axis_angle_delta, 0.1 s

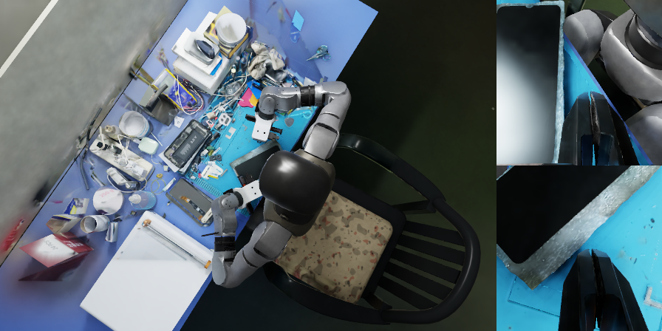R 150 -118 32, -13 60 -79, 98 20 0, 0. L 76 18 31, -44 -61 -66, -81 59 -1, 0. Camera 96 91 1228, 4 -10 -99, -89 -46 1

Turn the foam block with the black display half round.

right position: 0.2 -0.2 -1.6; rotation: 0.38 0.66 0.65 0.3
left position: 0.4 -0.2 -1.5; rotation: 0.99 0.13 0.11 0.8
